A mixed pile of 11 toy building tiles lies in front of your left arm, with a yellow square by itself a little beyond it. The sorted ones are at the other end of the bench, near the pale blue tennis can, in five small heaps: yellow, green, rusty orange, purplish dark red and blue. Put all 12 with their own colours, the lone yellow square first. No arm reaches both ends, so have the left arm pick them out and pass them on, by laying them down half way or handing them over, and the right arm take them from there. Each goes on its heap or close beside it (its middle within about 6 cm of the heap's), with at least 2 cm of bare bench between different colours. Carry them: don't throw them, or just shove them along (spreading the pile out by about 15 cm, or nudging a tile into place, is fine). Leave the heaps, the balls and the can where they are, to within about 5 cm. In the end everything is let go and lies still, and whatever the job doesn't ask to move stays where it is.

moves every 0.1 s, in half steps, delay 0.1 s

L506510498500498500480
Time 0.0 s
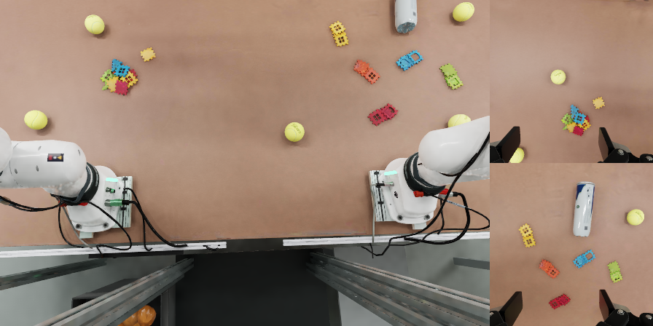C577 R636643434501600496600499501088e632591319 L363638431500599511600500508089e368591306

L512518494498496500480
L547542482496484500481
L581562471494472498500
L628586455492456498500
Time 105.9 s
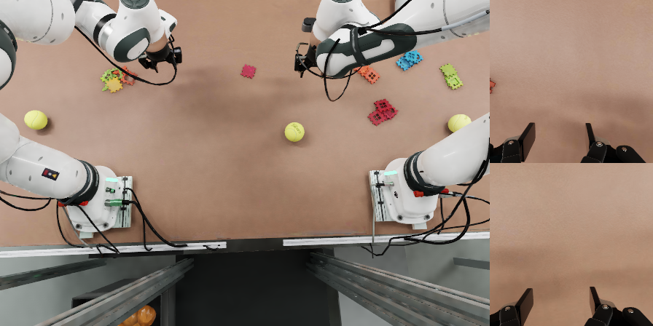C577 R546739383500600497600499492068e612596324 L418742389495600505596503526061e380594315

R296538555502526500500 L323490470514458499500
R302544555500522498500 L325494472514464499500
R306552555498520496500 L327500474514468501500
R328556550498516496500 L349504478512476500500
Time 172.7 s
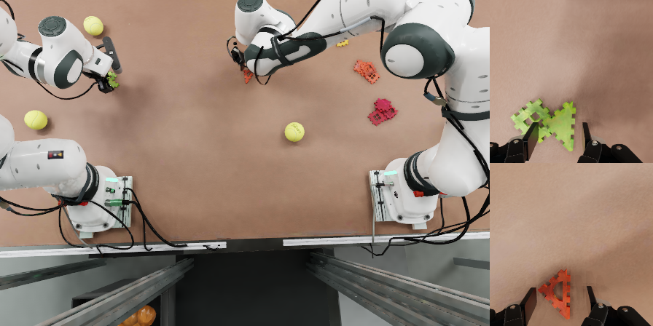C577 R500759395502600499586498449061e584625344 L368758384497600506537507407054e365597322

R490510510502494504500 L508508508
R490510510502494504500 L508506508
R492510510502496504500 L508506506
R492510508502496504500 L508504506
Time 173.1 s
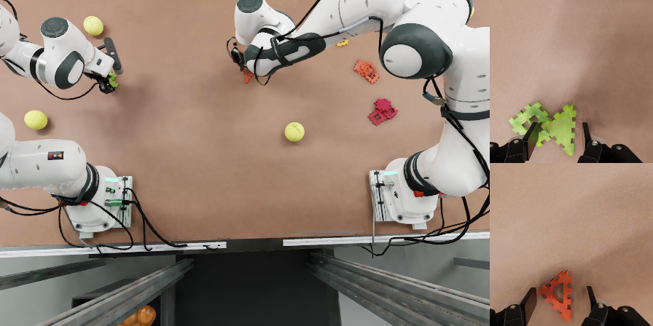C577 R500759396502600499586498449061e584626344 L368759384497600507537507407054e365598324

R492508508502496504500 L508504506
R490506508502496504500 L508502506
R490504508502496504500 L508502506
R490504508502494504500 L508502504
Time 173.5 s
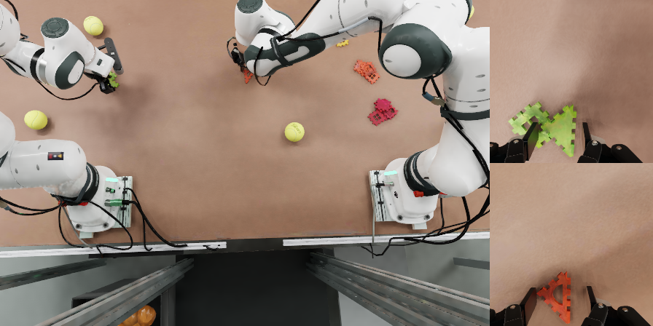C577 R500760396502600499586498449061e583627344 L368759384497600507538507408054e365598324

R492504506502496504500 L506502504
R494504504
R496502502
hold
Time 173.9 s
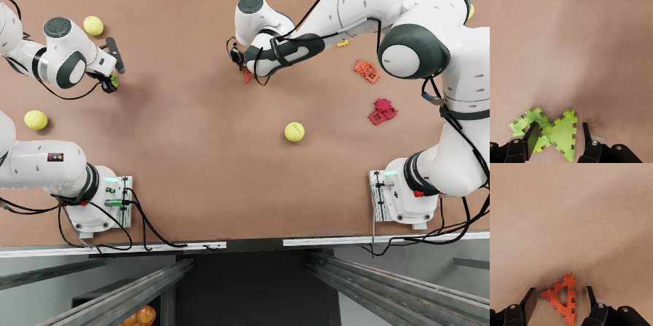C577 R499760397501600500587499451061e583627344 L369760385497600507538507408054e366598325

hold
hold
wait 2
R502500498500500500460 L498498498500500500460
R502500498500500500460 L498498498500500500460
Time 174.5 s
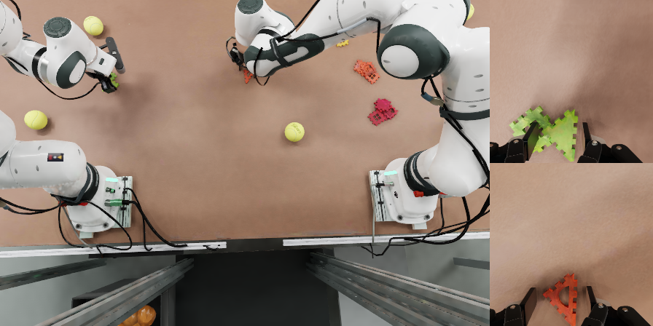C577 R499760397500600500587500451060e583627344 L369760385497600507539508408052e366598325

R502500498500500500460 L498498498500500500460
R500500498500500500460 L498500496500500500466
R504500496500500500467 L498500494500500500467
R502500496500500500467 L498500494500500500467
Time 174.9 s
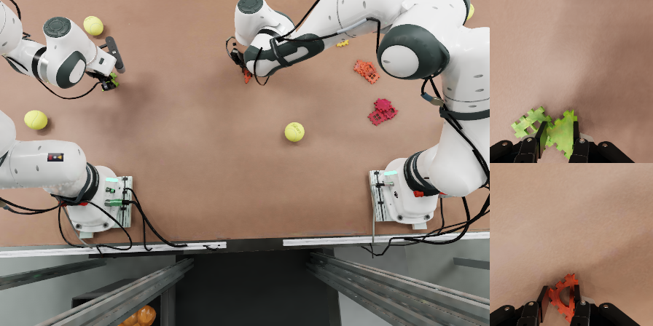C577 R499760397500600500587500451033e583627344 L369760385497600507538508408033e366598325

R504500496500500500467 L500500494500500500467
R504500496 L500500494
R504500496 L500500494
R504500496 L500500496
R504500496 L500500496
R504500496 L502500496
R504500496 L502500496
R504500496 L502500496
R504500496 L502500496
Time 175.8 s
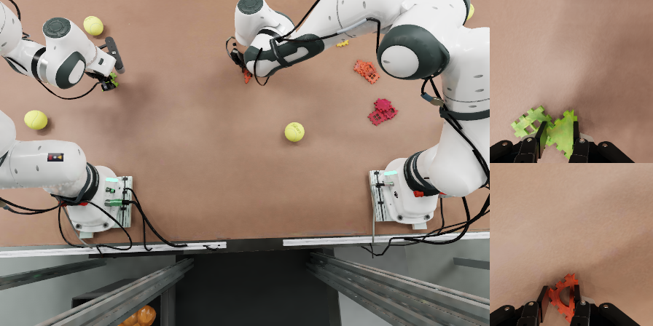C577 R499760397500600500587500451033e583627344 L369760385497600508538508408033e365598325

R504500496 L502500496
R504500496 L502500496
L502500496
L502500496
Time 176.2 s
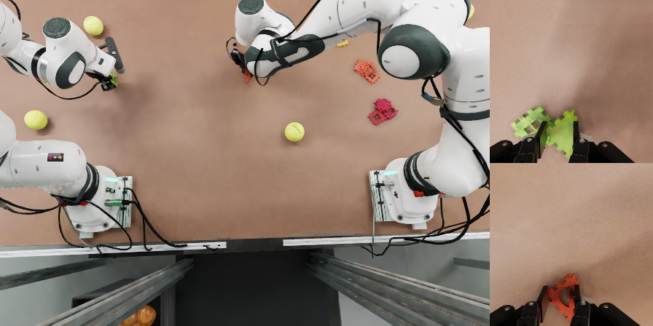C577 R499760397500600501587500451033e583627344 L369760385497600508538508408033e366598325

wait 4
R500494500 L500490498
R500486500 L500482498
R504456500 L506450498
R508428502 L512418502
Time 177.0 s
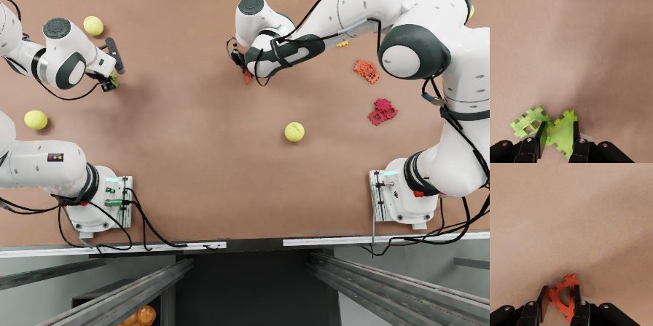C577 R499760396500600500587500451033e584625343 L370759384497600507538507408033e366597323

R534408503 L542402512500496500490
R562400504 L565398518
R608420506 L607420520502494500490
R644446505 L643448523502488500490
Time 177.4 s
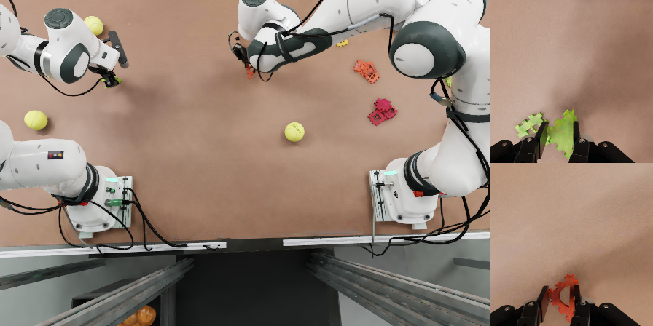C577 R505750397500600501587500451033e589618341 L379749385497600506540507409033e369593315

R668468504 L671470524500480498490
R674480504498498502490 L687482533498476498490
R674484504 L691488543498474498490
R670482504500496504490 L692494551496472496490
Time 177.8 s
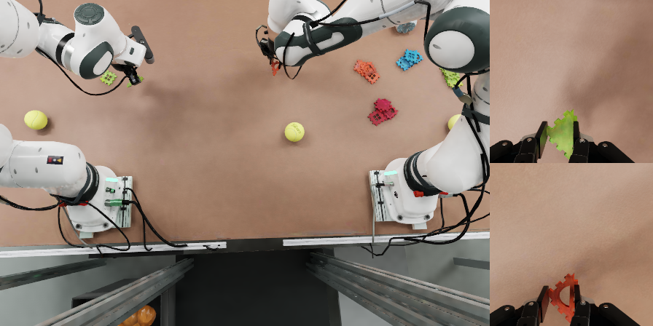C577 R531748398502600499587497451033e600608338 L404745383496600506551507414033e375593312

R666478506502496504490 L694502555494468496490
R664478508504494504490 L696506555494466494490
R662476508504494504490 L698508555494466496490
R662476510504494506490 L700508555494466496490
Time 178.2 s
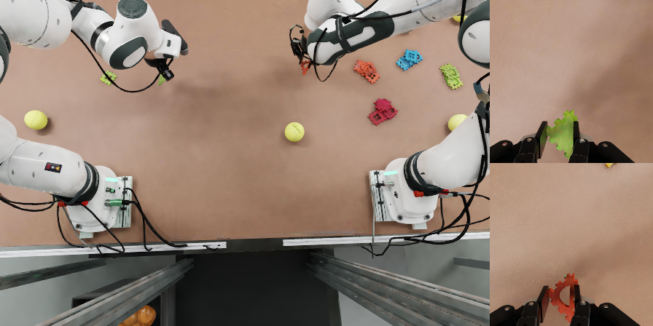C577 R558748399502600498588497452033e610601334 L431744386497600505565505424033e382596319

R662478512504496504490 L702508553494466496490
R662478514506496504490 L704506553494468496490
R660478516506496504490 L706506554494470496490
R658478516506496504490 L706506554494472496490
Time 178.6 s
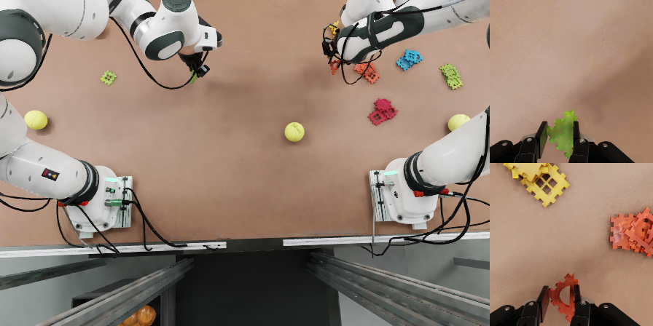C577 R584748400501600498588498453033e619596329 L458744389498600502577503436033e392604327

R647482517506496504490 L702510553496476496490
R637484519506496502490 L700512553496480496490
R601500520506496502490 L672530550496486498490
R571514521504496502490 L648548549496490498490
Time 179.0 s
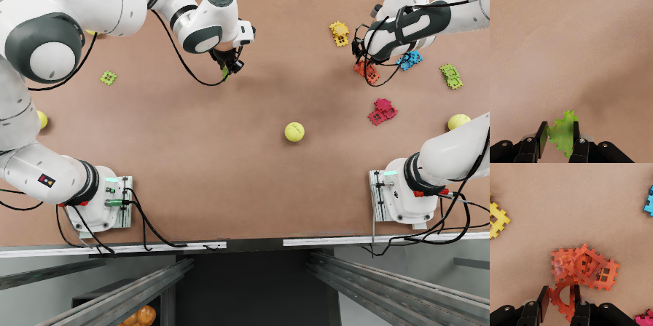C577 R608748400501600498588498453033e625594327 L485745391499600501583501445033e404614334

R533526521 L602562546498494498490
R509536522 L567570542
R493538526 L537560537
R491538526 L525546533
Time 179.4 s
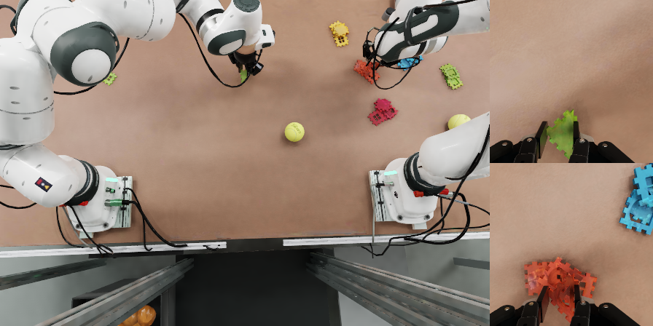C577 R613752399501600498588498453033e627595328 L495755393498600500584501446033e412624338

R491528528 L523524531
R491518530 L525510529
R491508532 L525500527
R491502534 L525496527
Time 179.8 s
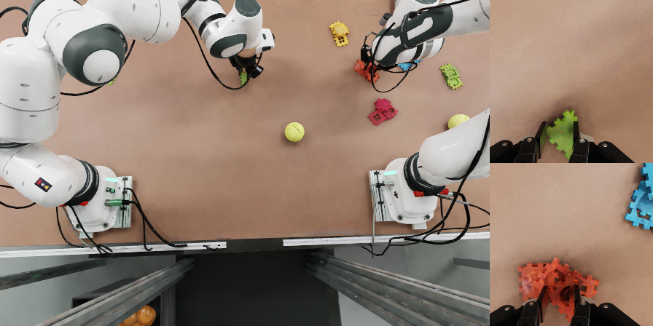C577 R613756398500600498588498453033e626596332 L495759394498600499585501447033e413627340

R493500534 L523496527
R493500534 L523498525
R493500532 L521498525
R493502524 L519500523
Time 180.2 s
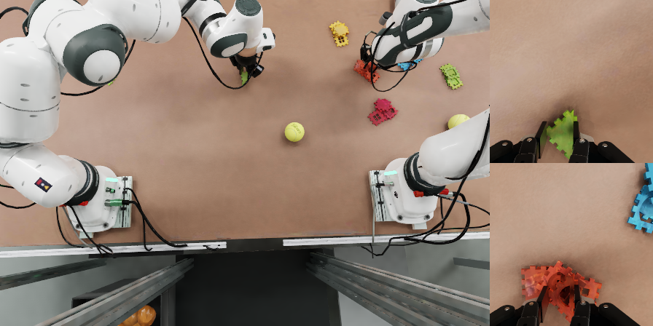C577 R612755400500600499589500454033e626597332 L496758395499600500585501447033e414628340

R495504514 L515500517
R498504506 L510502508
L504502502
hold
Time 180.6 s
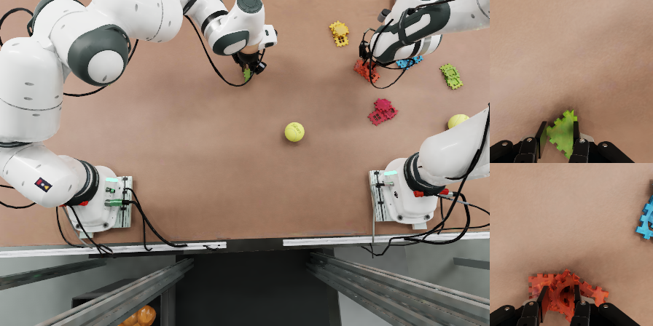C577 R612756403500600500589500454033e626598334 L498759397500600501585500448033e414630341

R500496496 L498496496
R500496496 L498496496
R502496496 L498494496
R502496496 L496496496
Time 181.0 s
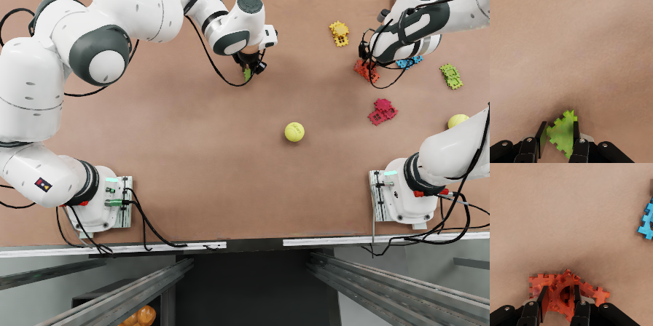C577 R612756403500600499589500455033e626598334 L499759397500600501585500448033e414630341

R502496496 L496496496
R502496496 L496496496
R500496496 L496496496
R500496496 L494496498
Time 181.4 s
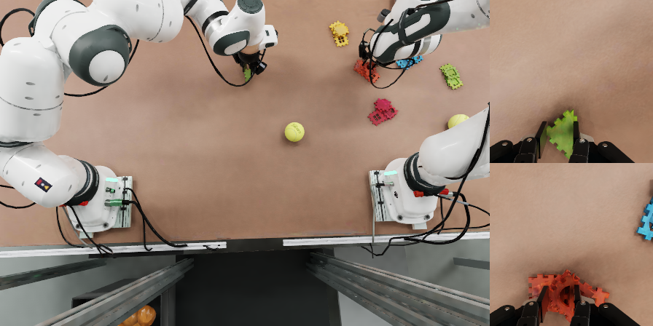C577 R612756403500600499589500455033e626598334 L499759397500600500585500447033e414630341

R500496496 L494496498
R500496496 L496496498
R500496496 L496496500
R500496496500502500529 L496496500500500500536
R500496496500502500529 L496496500500500500536
R500496496500502500529 L496498498500500500536
R500498496500502500522 L496500498500500500527
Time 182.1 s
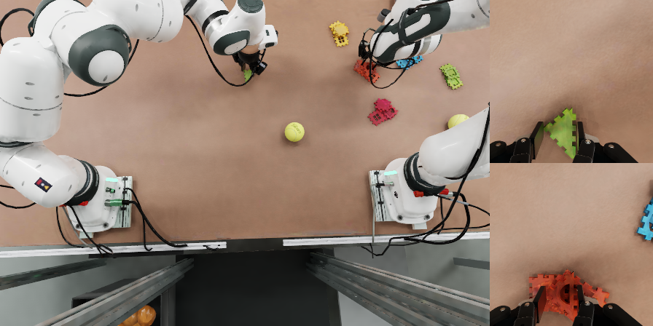C577 R612756403500600500589500455052e626598334 L499758397500600500585500447056e414630341

R500492496500502500509 L496492498498500500513
R500486496 L496484498
R496460498 L492450498
R494436498 L488422496
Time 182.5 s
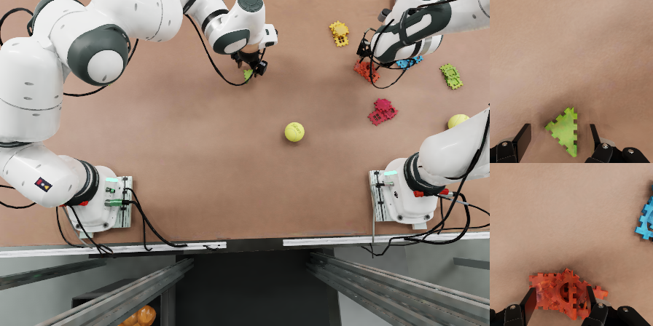C577 R612754403500600500589500455061e627596331 L498757398499600500584501446069e413628341

R470428495 L454414492
R448428494 L422418487
R408450491 L373448481
R374474487 L337472476496496498500
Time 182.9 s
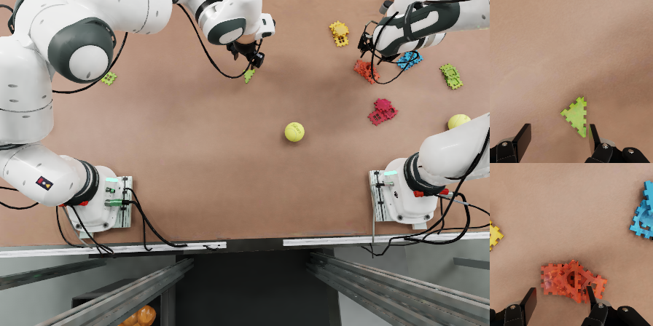C577 R607744403501600501589500455061e626594325 L490745399498600501584502446069e407620338

R344494486498504502500 L317492475496494496500
R326504490 L311498473498494494500
R320506497498506500500 L311498471498494494500
R320512505496506500500 L315494471500494494500
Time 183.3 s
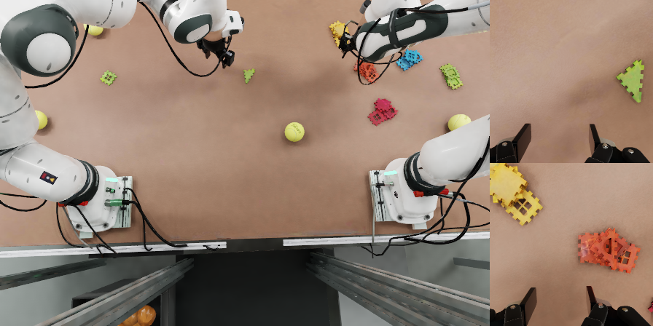C577 R585741398500600502589501453061e622593322 L462745398497600500584503446069e395609333

R320518509496506500500 L317490473500494494500
R319524511496506500500 L319488477500492492500
R317526511496506500500 L319488481502492492500
R316528509494506500500 L318488487504492492500
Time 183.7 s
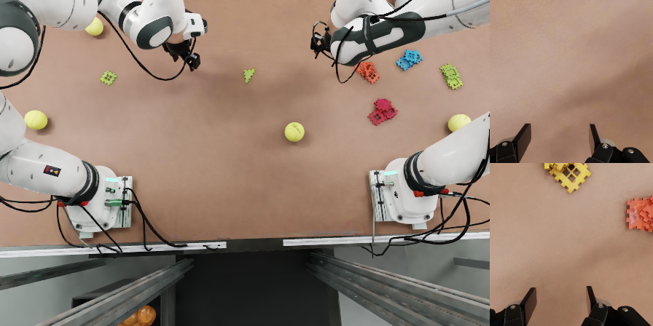C577 R560740397500600502587501451061e615596326 L434745395497600498585501448069e384601327

R316528509494506500500 L320488489504492494500
R314528509494506500500 L322488490504492494500
R313530511496506500500 L324488492504492494500
R312534509496504498500 L324488496506494494500
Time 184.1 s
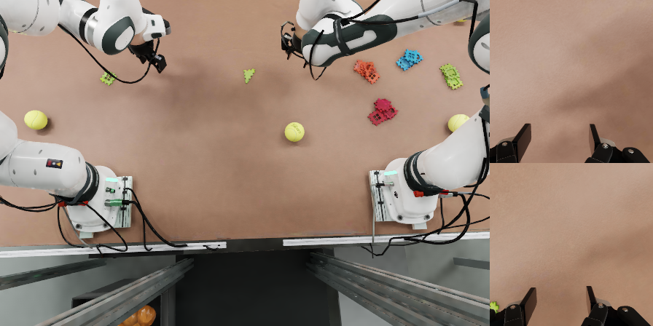C577 R535739396499600502586502449061e606601331 L405745393498600497586500449069e375596320

R316540509 L324494498506494494500
R318548507496504498500 L326500500506494496500
R340550510 L348504500506494496500
R363552513 L370506503508494496500
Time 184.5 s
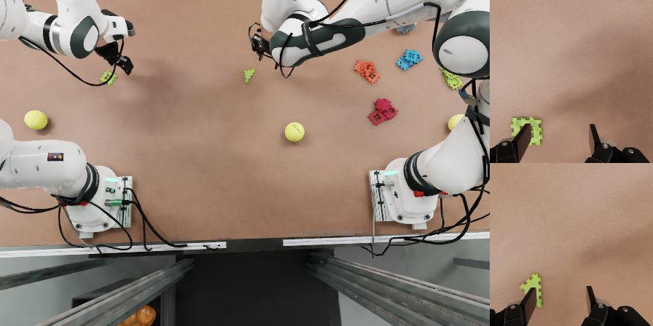C577 R511740394499600501585502448061e596609336 L377746391498600497586500450069e369594317

R405548517 L416502507508494496500
R437544518 L452500510508494496500
R463538517 L482496513506496496500
R480532513 L497494514506496496500
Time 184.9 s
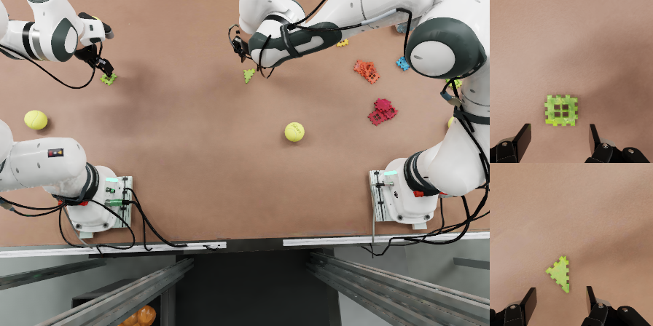C577 R500743395498600500585502447061e590616339 L365747390498600497587500450069e366594316

R486530509 L501494516506496496500
R488528508 L501494516506496496500
R488528506 L501494516506496496500
R488528506 L501494516506496496500
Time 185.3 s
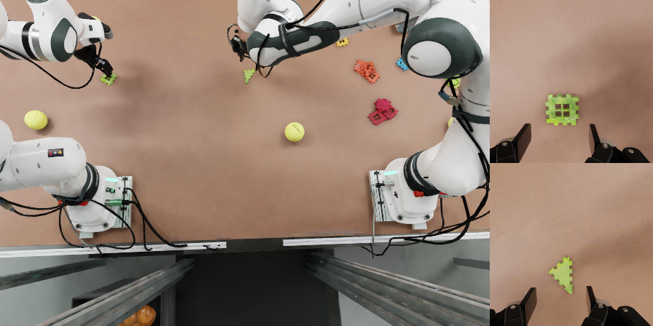C577 R500743395499600500585501447061e588617340 L365747391499600498587500450069e366594316

R486526505 L501494514506496496500
R488520506 L500496508
R492512506 L500498504
R498502504
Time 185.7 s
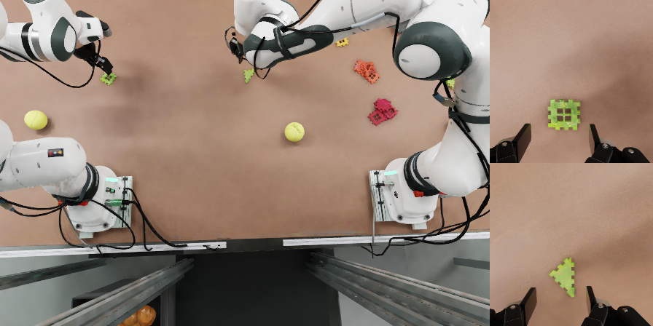C577 R498747396500600500585500447061e586619340 L365747392500600500588500452069e366594316

R502496502
R504492500 L504500498
R504494498 L504500498
R504494496
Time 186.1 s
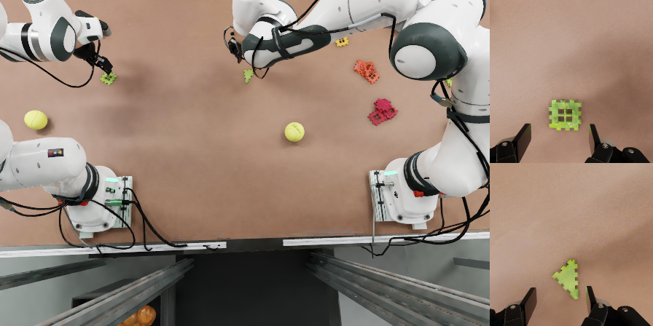C577 R498747396500600500585500447061e586621341 L365747393500600500588500452069e366594316

R506494496
R506494496
R506494496
R506496496
R506496496
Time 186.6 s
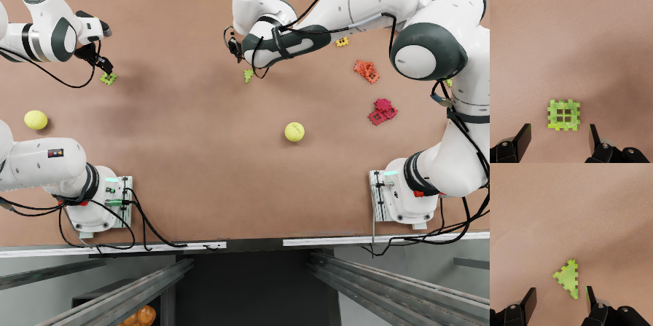C577 R498747396500600500585500447061e586620341 L366747392500600500588500452069e366594316

R504498496
R504500496
R504502496
R504502496
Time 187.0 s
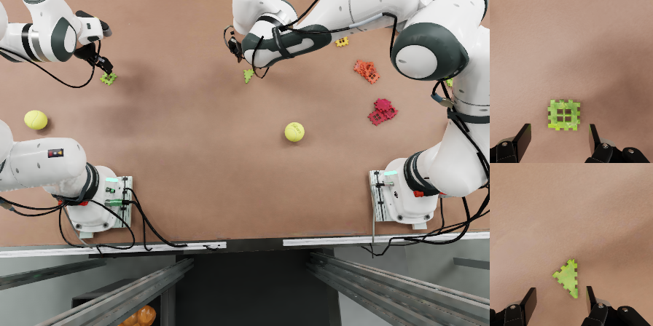C577 R498746396500600500585500447061e586620340 L366747392500600500588500452069e366594316

hold
hold
hold
hold
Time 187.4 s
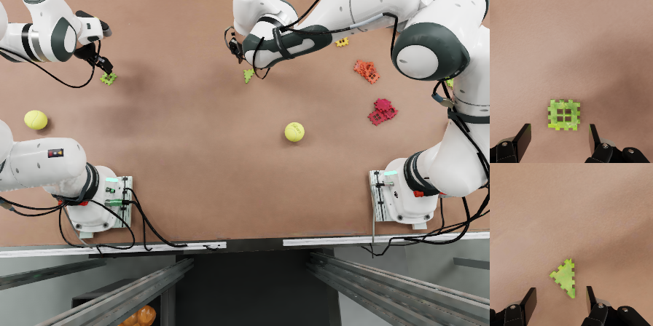C577 R499747396501600500585499447061e586620340 L366747392500600500588500452069e366594316

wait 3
R496500500
R498510500500494502500 L498508498
R502518502500490502500 L498516496500498500500
R504536502500488502500 L498532496
R504550504500486500500 L498548498
R500558504500490500500 L500560502
R494564506500492500500 L500568504
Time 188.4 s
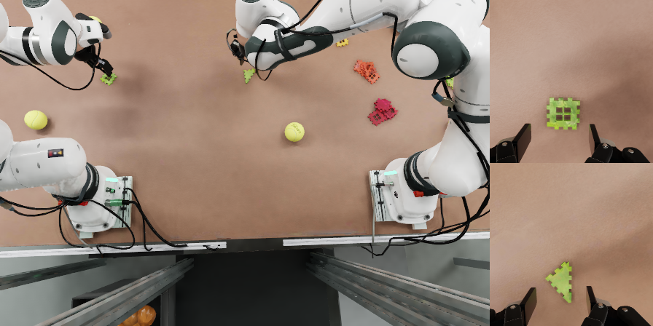C577 R500750395501600500587499450061e586621341 L365749391501600501588500452069e365595318

R492558508500494502500 L502566508
R492552510 L500560508
R492538512 L500546512
R492530512 L499536514
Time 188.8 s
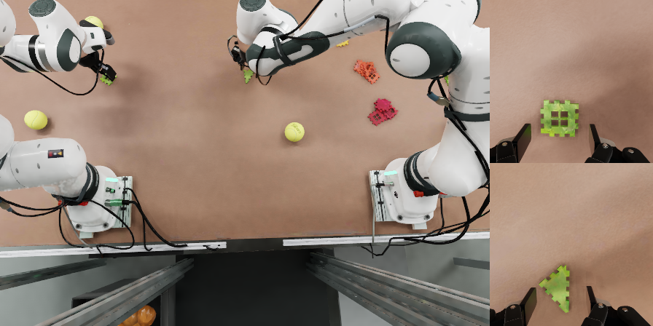C577 R500757395500600499587500450061e585623343 L365756390501600501588499453069e365597323

R491522514 L499530516
R491520514 L499526518
R491520514 L497526518
R491522514 L497526518
